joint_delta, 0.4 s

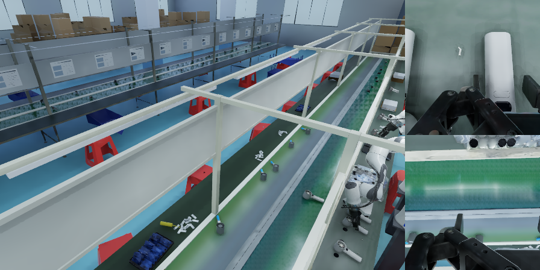R joints -4 -62 -7 -161 -2 125 -8, 345 -273 393, 45 1 -89, 2 100 2, 88. L joints -31 42 64 -139 -36 132 62, 276 511 30, -38 0 -92, 0 100 0, 56. Camera 415 2119 1449, 54 -68 -49, -78 -62 0

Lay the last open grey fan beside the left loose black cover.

L369438625456494519485514
